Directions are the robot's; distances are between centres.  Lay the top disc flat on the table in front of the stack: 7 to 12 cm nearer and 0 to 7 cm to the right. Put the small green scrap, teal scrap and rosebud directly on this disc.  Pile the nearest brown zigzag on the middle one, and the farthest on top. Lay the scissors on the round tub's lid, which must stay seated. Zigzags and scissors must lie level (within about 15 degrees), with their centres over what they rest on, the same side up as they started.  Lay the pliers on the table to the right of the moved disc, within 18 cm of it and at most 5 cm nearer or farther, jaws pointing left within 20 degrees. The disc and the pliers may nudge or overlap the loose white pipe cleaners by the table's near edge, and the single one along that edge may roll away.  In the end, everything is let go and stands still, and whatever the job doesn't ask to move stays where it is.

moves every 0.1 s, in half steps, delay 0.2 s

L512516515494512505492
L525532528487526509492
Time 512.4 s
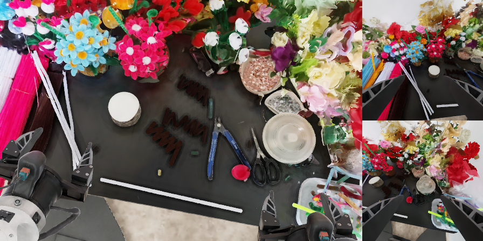C575 R550726277500560580600505497083e548640163 L455723300525557578595501469083e420641189

L540546550483536514495
L551562561482542516500
L556566569480546516500
L553572567478546518500
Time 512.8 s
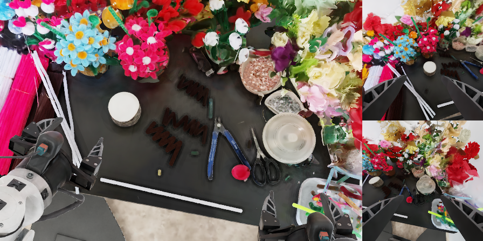C575 R550726277500560580600505497083e548640163 L463733309536569563584504446075e416649205

L543560560480544518500
L533550547480544516500
L522540536482536516500
L515532531485530514500
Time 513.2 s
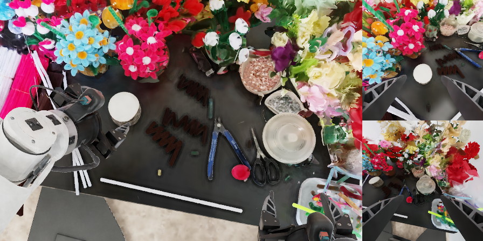C575 R550726277500560580600505497083e548640163 L473745320545582536560502420075e415656231

L507518513493516507500
L497506506
L498504496
L498504498
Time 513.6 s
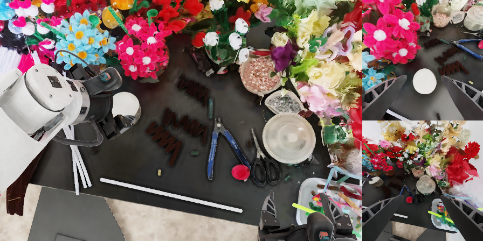C575 R550726277500560580600505497083e548640163 L476749325544586525550500413075e417657245

L498504498
hold
hold
hold
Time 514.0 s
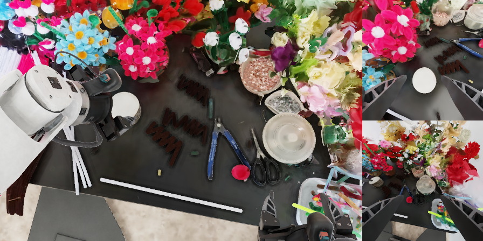C575 R550726277500560580600505497083e548640163 L475750324544586525550500413075e417657245

L500518500
L500534500
L502534498
L502526500
L502512500498500500480
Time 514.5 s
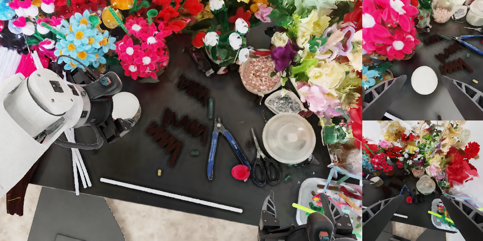C575 R550726277500560580600505497083e548640163 L475755324543586525549501413075e419657246

L502502500498500500480
L502500502500500500490
hold
hold
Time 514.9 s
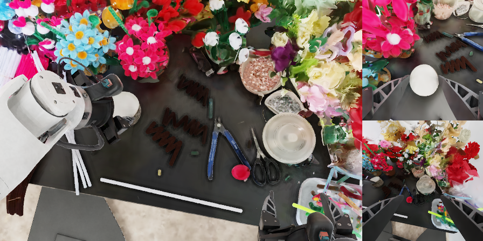C575 R550726277500560580600505497083e548640163 L475756324543587525549500413058e420658247

hold
L502480500500500500506
L502460500
L498470502
L498488502
hold
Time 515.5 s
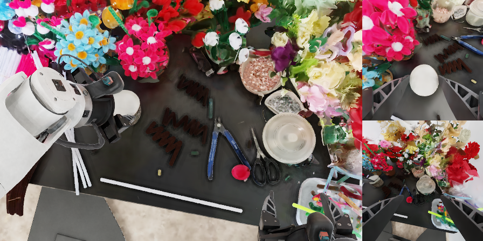C575 R550726277500560580600505497083e548640163 L476751324543587525549501413058e419657246

L496500500
L496500500
L496500500
L496500500
hold
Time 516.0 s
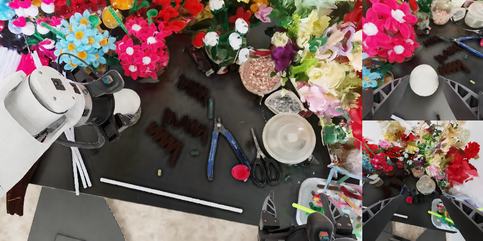C575 R550726277500560580600505497083e548640163 L476751324543587525549500413058e418657245

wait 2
L504500481
L508502461
L516504438
L520502425
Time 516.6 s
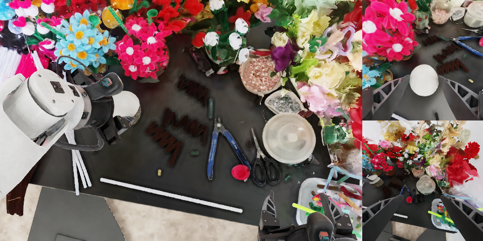C575 R550726277500560580600505497083e548640163 L476752320543587525549500413058e417657242

L522514419
L520524423
L519538448
L515548470
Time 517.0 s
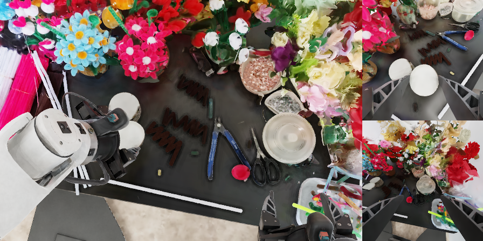C575 R550726277500560580600505497083e548640163 L479755305543587525550501413058e416657233

L505544489
L504536498
L502526502
L502522500
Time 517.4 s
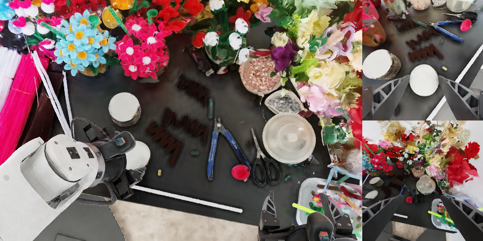C575 R550726277500560580600505497083e548640163 L480763301543587525550500413058e419659231

L504512500500502500514
L506502501500502500509
L506500501
L506500499
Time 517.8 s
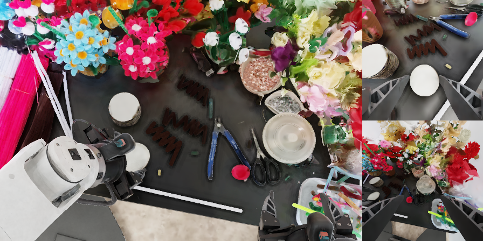C575 R550726277500560580600505497083e548640163 L480766301543587525549500413066e421659233

L506500499
L506500499
L504500500
hold
hold
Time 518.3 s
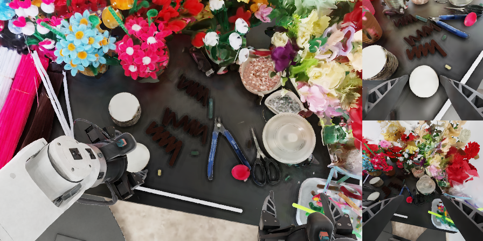C575 R550726277500560580600505497083e548640163 L481766301543587524549500413068e421659233

hold
L502488500
L500478500
L520470502500510500483
L541466504500520500483
L577472510502530498475
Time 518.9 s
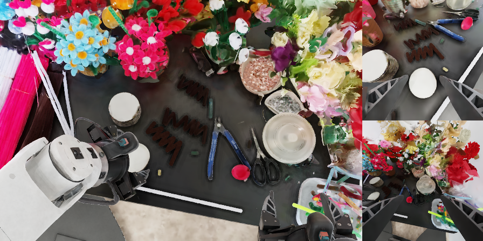C575 R550726277500560580600505497083e548640163 L482763301543587523547500412064e421659233

L594486512502534500483
L591494508500534500482
L573498506500534500489
L551500507500530500494
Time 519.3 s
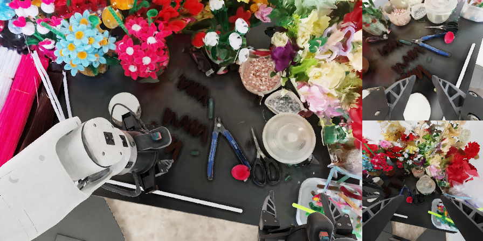C575 R550726277500560580600505497083e548640163 L499759302548587514527500404033e425660241

L545498505500526500500
L520502502500514502500
L504502502
L496502498
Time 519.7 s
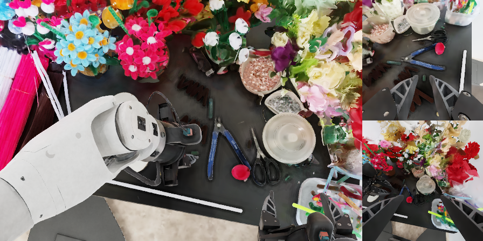C575 R550726277500560580600505497083e548640163 L511758303550586503506501400025e432660251

hold
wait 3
L498516500500492500500
L498532500500486500500
L500534496498486500500
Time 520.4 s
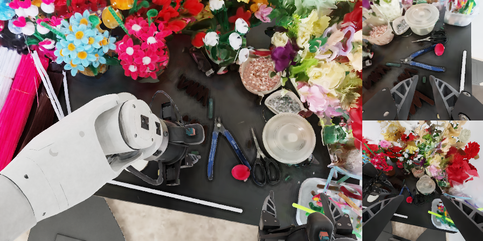C575 R550726277500560580600505497083e548640163 L510759303549587505508501400025e434660251

L500528498498488500500
L500522500500494498500
L500516498
L498508502500498500475
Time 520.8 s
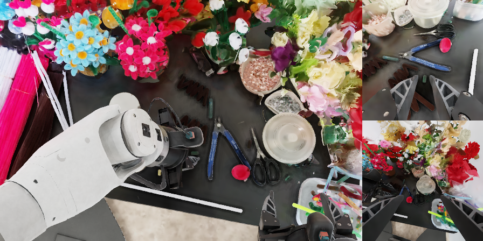C575 R550726277500560580600505497083e548640163 L510765302549587507515500401025e437661250

L502502504500498500475
L498502502500498502490
L498502502500498502495
L498502502500500500495
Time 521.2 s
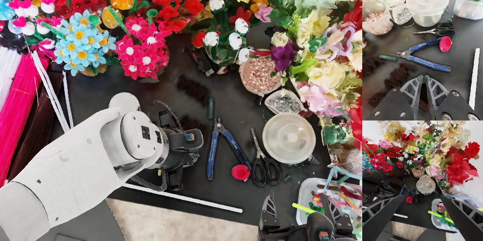C575 R550726277500560580600505497083e548640163 L510766303550587507515500401006e438661251

L498502502500500500496
L498490500
L498480500
L500466500
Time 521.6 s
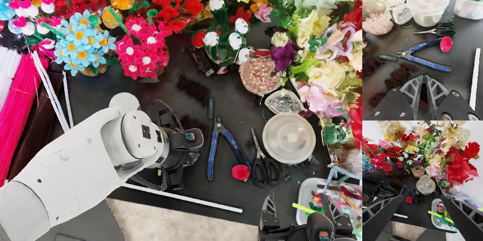C575 R550726277500560580600505497083e548640163 L510766303549587508515500401006e437661250

L500456502
L502470502
L504488502
hold
